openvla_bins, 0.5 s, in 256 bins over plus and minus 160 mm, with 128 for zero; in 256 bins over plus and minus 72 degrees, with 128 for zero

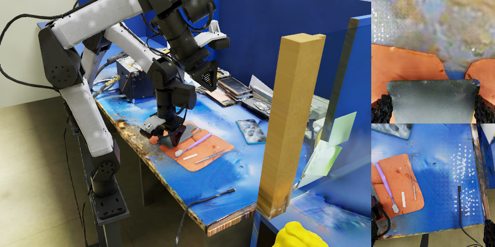R 44 -109 793, 45 66 60, 39 46 -80, 94. L -61 55 1090, 2 85 52, -73 -34 59, 73. Camera 606, 0 -87 -50

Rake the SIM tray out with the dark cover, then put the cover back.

128 128 128 128 128 128 255 128 129 128 128 128 128 231
